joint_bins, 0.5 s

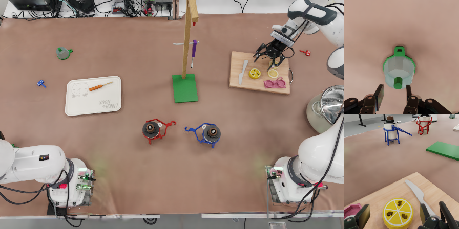R joints -21 57 20 -70 17 79 -143, 555 -456 81, -61 58 -53, 69 72 0, 78. L joints 7 -2 56 -151 18 132 21, 103 853 85, -33 -15 -93, 48 -88 -2, 36. Camera -92 24 1045, 36 1 -93, 0 -100 -1

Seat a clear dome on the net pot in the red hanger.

128 128 128 128 128 128 128 234 129 140 126 125 116 139 137 109
